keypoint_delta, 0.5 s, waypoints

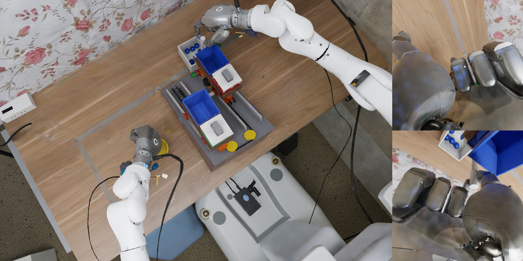R 26 972 557, -23 96 -13, 53 1 -85, 13, tips -57 -150 233, -55 -172 234, -29 -143 139, -8 -143 134, 11 -149 126. L -197 1077 227, -66 70 28, 37 -2 93, 88, tips -77 118 220, -79 224 220, -33 153 124, -12 156 120, 8 161 112. Camera 1205, 0 97 24, 100 0 0

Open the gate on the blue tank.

R500498500487500521513500480t494511504i496490503 L500500500501500504498500496t500501500m500500500
